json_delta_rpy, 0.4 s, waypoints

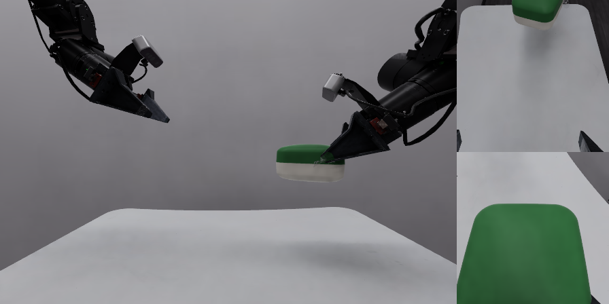R 316 -170 172, 30 76 -58, 92 -39 -3, 77. L 351 127 250, -1 -81 -58, -100 2 -1, 87. Camera -33 -11 195, 100 1 -4, 1 -100 -1

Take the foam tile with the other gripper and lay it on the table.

{"right": {"position": {"x": -13.9, "y": -87.2, "z": -58.6}, "rotation": {"roll": -2.0, "pitch": -0.2, "yaw": -21.2}, "grip": 0.76}, "left": {"grip": 1.00}}
